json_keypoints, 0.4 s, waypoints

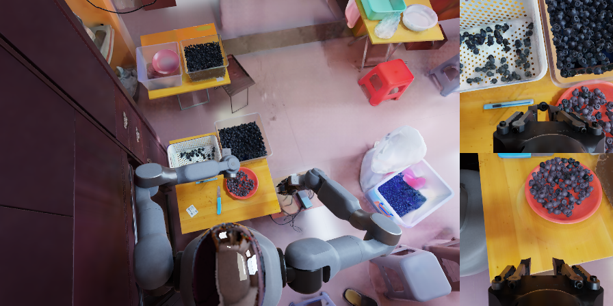R 340 -283 108, 2 42 -91, 100 -3 1, 33. L 450 32 145, 18 14 -97, 6 -99 -13, 18. Camera 73 -7 1459, 35 -1 -94, -4 -100 -1
{"right": {"points": [337.7, -333.4, 216.8, 313.8, -281.8, 107.8, 367.1, -283.5, 108.4]}, "left": {"points": [428.7, 14.9, 261.6, 450.9, 13.1, 142.2, 448.8, 50.5, 147.2]}}

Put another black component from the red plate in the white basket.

{"right": {"points": [337.6, -333.3, 216.8, 313.4, -281.8, 107.7, 367.5, -283.5, 108.4]}, "left": {"points": [485.1, 70.4, 271.9, 503.6, 73.2, 152.9, 506.4, 92.8, 155.5]}}
